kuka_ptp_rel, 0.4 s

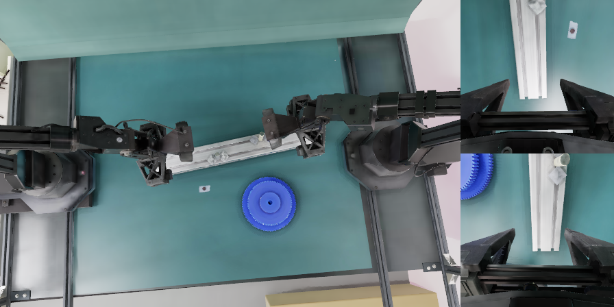R joints -13 -14 45 2 55 -23, 54 -216 100, 1 8 -100, 99 15 2, 73. L joints 3 -5 37 -1 44 -3, 13 133 103, 0 -23 -97, -99 -11 3, 73. Camera -172 -28 989, 21 -1 -98, -7 -100 -1

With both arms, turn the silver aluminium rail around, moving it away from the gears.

R: PTP_REL {A1 -2.32, A2 2.12, A3 1.34, A4 -0.18, A5 -2.52, A6 -1.41}
R: GRIP(73.7)
L: PTP_REL {A1 -0.02, A2 5.23, A3 -2.98, A4 0.30, A5 3.08, A6 -1.04}
